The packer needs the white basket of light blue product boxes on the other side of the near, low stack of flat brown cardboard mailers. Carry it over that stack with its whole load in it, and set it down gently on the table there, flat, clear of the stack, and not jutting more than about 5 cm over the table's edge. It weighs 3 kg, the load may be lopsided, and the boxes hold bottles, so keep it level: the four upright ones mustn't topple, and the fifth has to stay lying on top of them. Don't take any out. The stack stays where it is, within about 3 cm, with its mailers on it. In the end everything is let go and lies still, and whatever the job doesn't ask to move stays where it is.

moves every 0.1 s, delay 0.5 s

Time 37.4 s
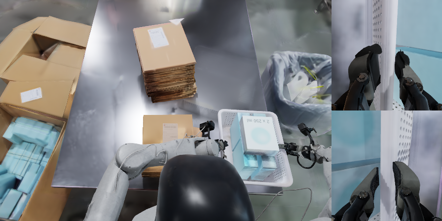C562 R646774347443570544575566492017e641697261 L578775350552576540581441506018e473699306

R500509498 L506507496
R500508498 L505506495
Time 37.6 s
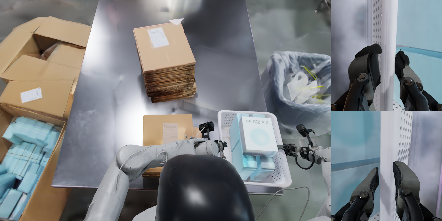C562 R646776347443570544575566492017e641698262 L578777350552576540581442505018e473701305

R499508498 L505506495
R499507498 L505507495
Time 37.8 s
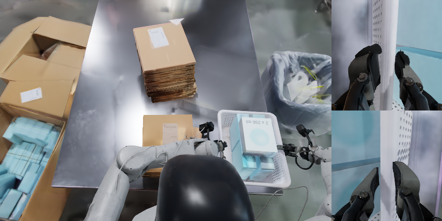C562 R646777347444570545575566492017e640699263 L578778350552575540581441506018e473702305

R499505498 L505506495
R499503499 L505503494
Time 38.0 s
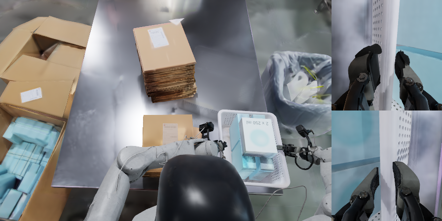C562 R646778347444570545575566492017e640699263 L578779351552575540581441506018e474703304

R499502499 L505502494
R499502499 L505502494
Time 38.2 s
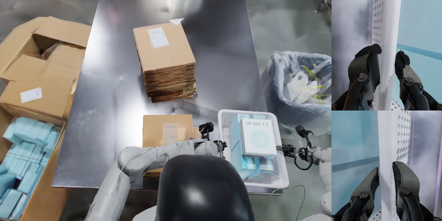C562 R647779347444570545575566492017e639700264 L578780351552575540580441506018e474703304

R499502498 L505502494
R499502498 L505502494
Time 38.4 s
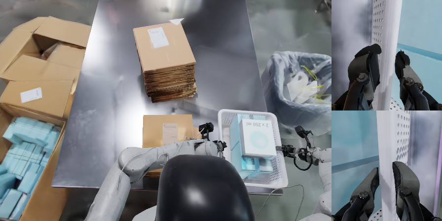C562 R647780347444570545575566492017e639701264 L578781351552575541580441505018e474704304

R499501498 L505502494
R499501498 L505502494
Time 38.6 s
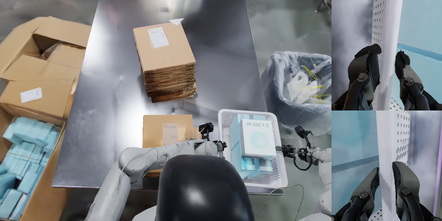C562 R647781347444570545575566492017e639701264 L578781351552575541580441505018e475704304

R499502498499501501533 L505503494501502500531
R499503498499501501533 L505504494501502500531
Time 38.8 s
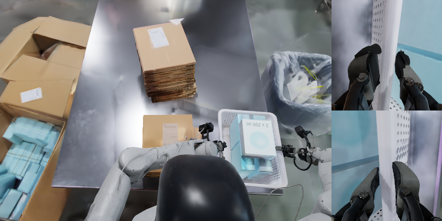C562 R647781347444570545575566492017e639701265 L578781351552575541580441505018e475704304

R501503498499501501526 L504504494501502500524
R506506493497502499507 L498507495500501501506
R511500489497502499500 L494500494
R514492486497502499500 L490493492
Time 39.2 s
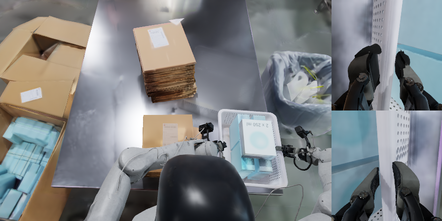C562 R646781347444570544575566492020e639701265 L578781351552575541580441505021e475704304

R518483484497503499500 L489483491
R518476484497502499500 L490475489
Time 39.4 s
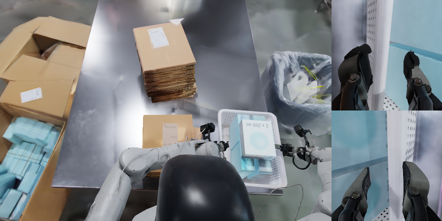C562 R644780349442568545574567494044e639701265 L580780350554574541579439504045e475704303

R517467486 L490468489e480493507
R516463486498502500500 L489465490e480491507
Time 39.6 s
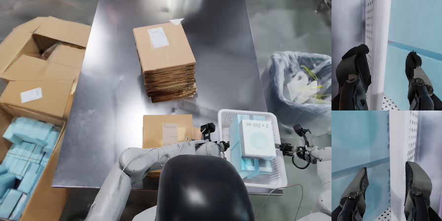C562 R644779349442568545574567494048e639701265 L580779350554573541579439504048e474703304

R515459487498503500500 L491460492
R513459488498503500500 L492459494
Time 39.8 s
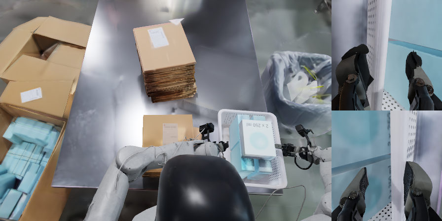C562 R646776347442568545574567493049e640699263 L578776349554574541579439505048e471702305

R509477491 L495478497
R507496493 L498498498
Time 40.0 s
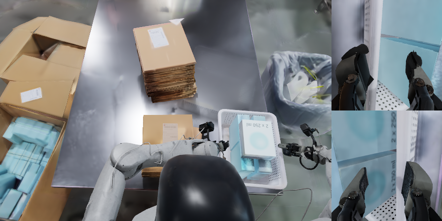C562 R648770346442569544574567493049e642696259 L576769347554574541579439505048e468700307

R506508491496502499500 L497510497
R506508491496502500500 L497510497
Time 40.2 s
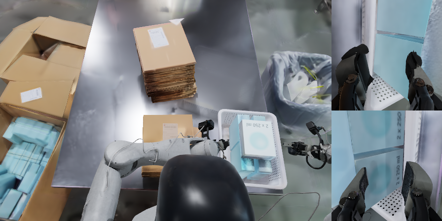C562 R650761344442569545574567493049e644693256 L575760346554574541579439505048e464697308

R506507492497502500500 L497510497
R507508492497502500500 L497510497
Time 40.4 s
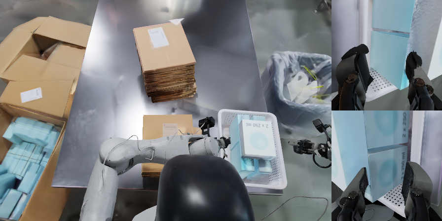C562 R651752344443568545574567494049e645690253 L574752345555573541579439504048e462694309

R505507494497502500500 L498508498
R503504496 L499504499
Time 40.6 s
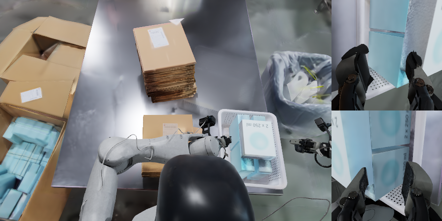C562 R651751344443568546574567494049e645690252 L574750345555573541579439504048e461693309

R501502498 L499502500
R501502498
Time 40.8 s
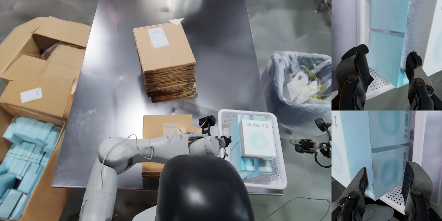C562 R651751343443568545574567494049e645690252 L574750345555573541579439504048e461693309

hold
hold
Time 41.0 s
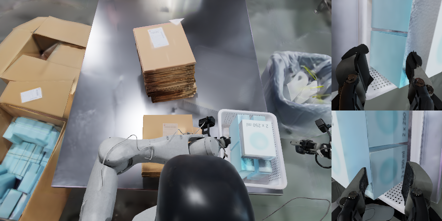C562 R652752343443569545574566492049e645690252 L573752345554574540580440504048e461694309

hold
hold
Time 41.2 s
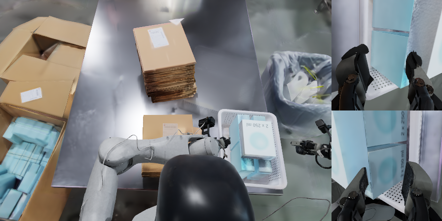C562 R653752342443569545574566491049e645690252 L573752345554574540580440504048e461694309

hold
hold
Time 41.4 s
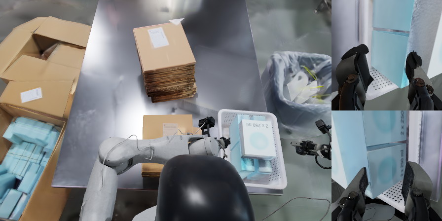C562 R653753342443569545574566491049e645690252 L573752345554574540580440504048e461694309

hold
hold
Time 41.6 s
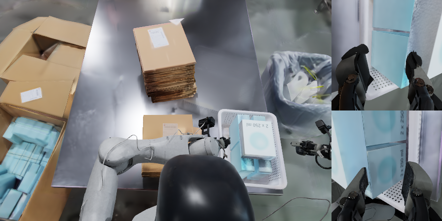C562 R653753342443569545574566491049e645690252 L573752345554574540580440504048e461694309

hold
hold
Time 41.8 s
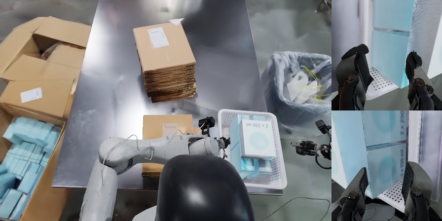C562 R653753342444569545574566491049e645690252 L573752345554574540580440504048e461694309

hold
hold
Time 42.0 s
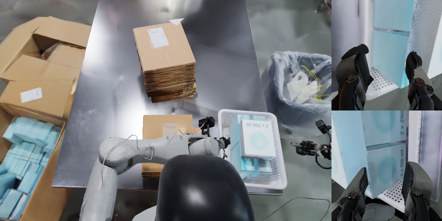C562 R653753342444569545574566491049e645690252 L573752345554574540580440504048e461694309

hold
hold
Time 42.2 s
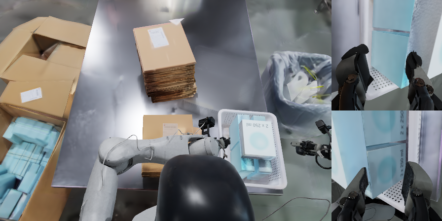C562 R653753342444569545574566491049e645690252 L573752345554574540580440504048e461694309

done
